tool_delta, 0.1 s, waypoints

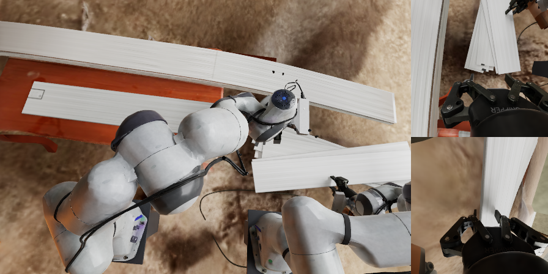R 690 1228 106, -13 77 62, -6 -63 77, 55. L 311 916 306, 25 97 6, -10 9 -99, 88. Camera 948, 0 96 28, 100 0 0

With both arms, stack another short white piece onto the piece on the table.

R499500499499500501460 L501500501500500500499
